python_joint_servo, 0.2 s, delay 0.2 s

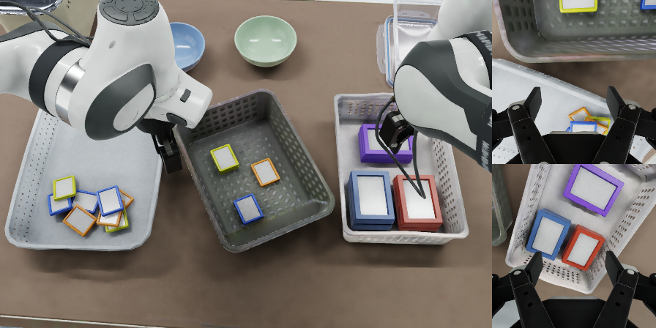R joints 0 -11 18 -129 5 118 -12, 453 -238 170, 0 -1 -100, 47 -88 1, 77. L joints -27 -6 -5 -133 1 127 35, 440 181 104, 1 3 -100, -90 -44 -2, 75. Camera 11 -2 858, 48 4 -88, 8 -100 -1
right.servo_j([-0.009, -0.200, 0.319, -2.255, 0.080, 2.052, -0.201])
right.gripper.move(0.077)
left.servo_j([-0.472, -0.100, -0.087, -2.319, 0.024, 2.221, 0.603])
left.gripper.move(0.075)

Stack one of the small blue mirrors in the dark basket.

left.servo_j([-0.438, -0.347, -0.017, -2.585, 0.005, 2.257, 0.746])
left.gripper.move(0.076)
